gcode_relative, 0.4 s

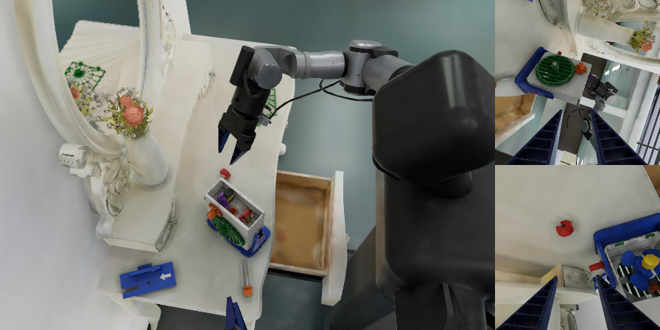R 423 -245 129, 25 43 -87, -71 69 14, 54. L 338 170 205, 37 -91 -19, 31 -7 95, 40. Camera 280 334 1124, 7 -49 -87, -99 -14 0

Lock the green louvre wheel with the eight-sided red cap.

T1 G91 G1 X-3.9 Y-13.8 Z-28.7 A-3.7 B-4.8 C6.9 S54.4
T2 G91 G1 X-7.8 Y22.8 Z13.3 A-1.1 B-2.3 C1.7 S40.3
